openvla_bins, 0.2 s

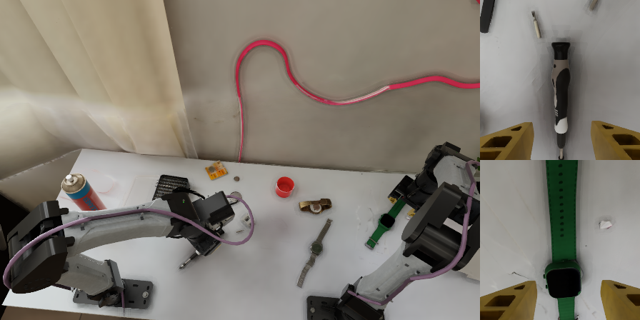R 488 139 883, 0 55 84, 70 60 -39, 45. L -95 216 815, 11 43 90, 69 62 -38, 41. Camera 878, 2 -53 -85

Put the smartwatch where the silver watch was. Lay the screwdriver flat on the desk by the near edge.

128 128 128 128 127 128 120 128 128 128 128 128 128 108
